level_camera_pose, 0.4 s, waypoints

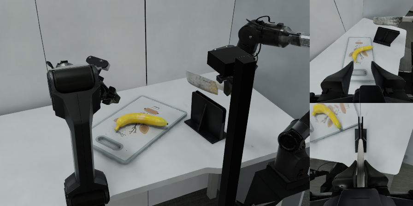R 236 595 1052, -14 97 21, 83 0 56, 18. L -137 602 1027, 45 65 61, 81 0 -59, 49. Camera 800, 0 52 85, 100 0 0
R559649513486597521583500556018 L466650507545565561581500441049

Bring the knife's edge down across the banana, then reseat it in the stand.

R559654513486597520583500556000 L466651507545565561581500441050
